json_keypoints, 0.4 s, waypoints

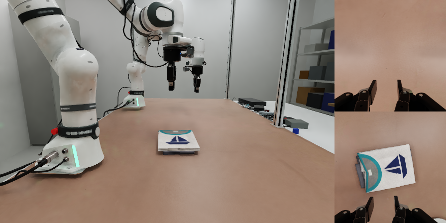R 318 -318 266, -1 -3 -100, -11 -99 3, 40. L 487 176 201, 0 0 -100, -7 100 0, 39. Camera 331 -1159 340, -4 98 -21, 100 4 0
{"right": {"points": [319.0, -315.5, 385.5, 321.3, -288.5, 264.8, 314.9, -348.5, 266.3]}, "left": {"points": [487.1, 176.6, 321.3, 484.6, 205.8, 201.2, 488.9, 146.5, 201.4]}}

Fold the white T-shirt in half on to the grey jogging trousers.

{"right": {"points": [319.1, -316.7, 382.0, 321.8, -286.8, 262.0, 316.4, -346.4, 261.9]}, "left": {"points": [487.2, 176.5, 322.1, 484.8, 205.9, 202.0, 489.2, 146.2, 202.2]}}
